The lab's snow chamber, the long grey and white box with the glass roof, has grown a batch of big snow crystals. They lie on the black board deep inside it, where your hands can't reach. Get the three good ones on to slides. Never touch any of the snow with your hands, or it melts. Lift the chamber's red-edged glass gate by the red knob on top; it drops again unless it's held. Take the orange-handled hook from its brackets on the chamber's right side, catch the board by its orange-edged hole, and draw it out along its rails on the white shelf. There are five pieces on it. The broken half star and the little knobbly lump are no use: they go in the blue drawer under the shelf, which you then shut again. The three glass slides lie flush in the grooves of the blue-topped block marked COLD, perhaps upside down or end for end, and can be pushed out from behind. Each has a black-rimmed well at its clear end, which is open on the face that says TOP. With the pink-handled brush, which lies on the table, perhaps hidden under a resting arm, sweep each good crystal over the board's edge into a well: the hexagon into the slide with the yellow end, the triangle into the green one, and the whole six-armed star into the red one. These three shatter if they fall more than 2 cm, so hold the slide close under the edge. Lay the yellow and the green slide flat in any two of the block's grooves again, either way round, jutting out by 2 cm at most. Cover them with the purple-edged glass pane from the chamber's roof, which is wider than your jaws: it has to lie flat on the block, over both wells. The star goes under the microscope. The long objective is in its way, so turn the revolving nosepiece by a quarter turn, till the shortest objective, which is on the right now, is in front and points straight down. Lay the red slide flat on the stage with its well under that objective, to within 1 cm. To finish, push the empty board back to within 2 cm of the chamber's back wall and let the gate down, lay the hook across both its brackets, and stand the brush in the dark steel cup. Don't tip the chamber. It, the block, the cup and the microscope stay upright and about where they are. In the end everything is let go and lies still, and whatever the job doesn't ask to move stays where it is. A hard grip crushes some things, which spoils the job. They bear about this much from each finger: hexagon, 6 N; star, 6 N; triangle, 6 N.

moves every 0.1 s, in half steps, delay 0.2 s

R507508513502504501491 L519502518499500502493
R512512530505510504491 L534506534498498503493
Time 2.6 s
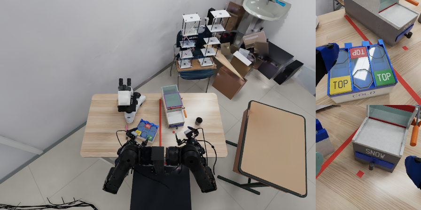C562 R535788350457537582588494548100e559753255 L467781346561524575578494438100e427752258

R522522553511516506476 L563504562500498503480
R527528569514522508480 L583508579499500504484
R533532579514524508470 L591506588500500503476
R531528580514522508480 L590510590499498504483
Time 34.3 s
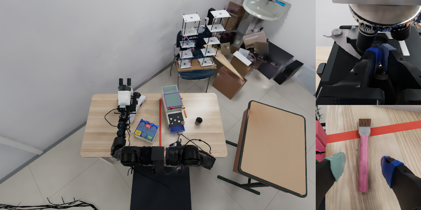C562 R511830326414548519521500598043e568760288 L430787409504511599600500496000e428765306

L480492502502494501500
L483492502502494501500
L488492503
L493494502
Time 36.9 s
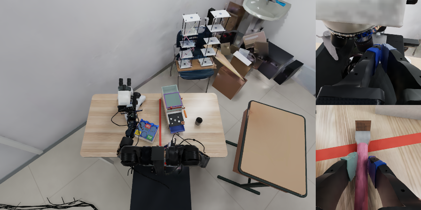C562 R502833329416551520524501597012e563763289 L439784411487509599599500513000e436769307

R538412549471540475490 L475508496
R541408555470542474490e543458493 L476508494
R541406558472542474490e533468513 L478508496496496502500
R542414560472538471490 L480508497496494502500
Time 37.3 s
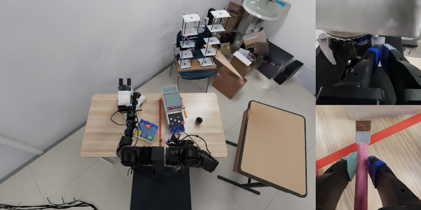C562 R509817338433568529551514585012e571757285 L439784412491509599600499509000e435768308

R537412569474540472490 L481508495497494500500
R536420574475542470490 L481508495497494500500
R531424577476542472490 L482508496496496502500
R527436579475542473490 L485508496
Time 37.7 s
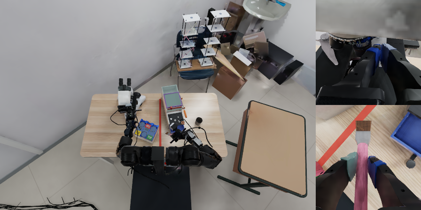C562 R520803348462589525578516561012e572755293 L438784412490509599600499510000e435768308

R525448582474540475490 L490506497
R526470581471540472490 L494504498
R525482582471540472490e462448620 L496504499
R516494563474532478490e477438598 L498504499
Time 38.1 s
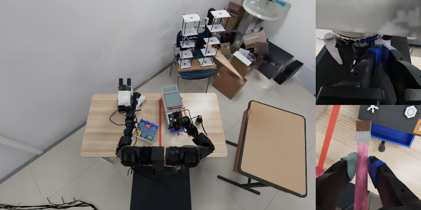C562 R527795362488598512595508532012e566755311 L436784411489510599599500511000e434768308

R522496553482522478490
R512496530491510488490
R499496512
R497498500
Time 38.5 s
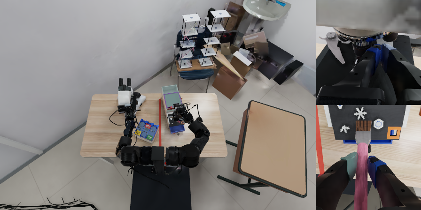C562 R530795372501600500599499514012e561748326 L436785411488510599599500512000e434768308

hold
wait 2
R487504497 L508500496
R474506498500496500490 L515500494
R457510497499490502490 L515496481503502500500
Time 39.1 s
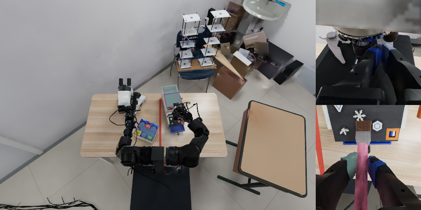C562 R529795371501600499599499514013e559747327 L436785411488510599599501512000e434768307

R448512495500490500490e481492518 L513492470506506499500
R465516496500494500490e492488514 L509488446510512500500
R490518497 L507480432513514500500
R503520500 L511486440511512499500
